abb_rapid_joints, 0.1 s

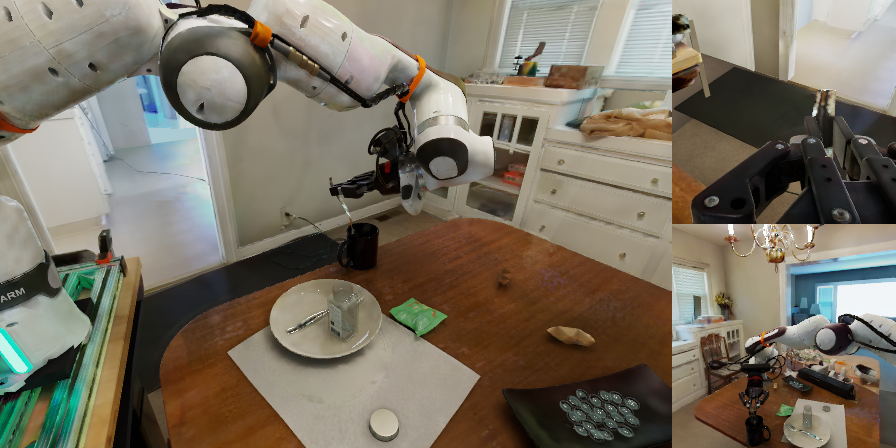R joints -11 66 14 -55 34 69 43, 573 160 196, -65 68 -32, 73 69 -1, 16. Camera 285 -527 485, 34 82 -46, 92 -39 -2
MoveAbsJ [-11.4,66.0,14.3,-55.4,34.0,68.9,43.0], vmax, fine, tool0;
g_MoveTo 16.4;

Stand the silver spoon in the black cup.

MoveAbsJ [-10.6,70.1,14.0,-49.6,32.0,67.5,41.9], vmax, fine, tool0;
g_MoveTo 0.0;
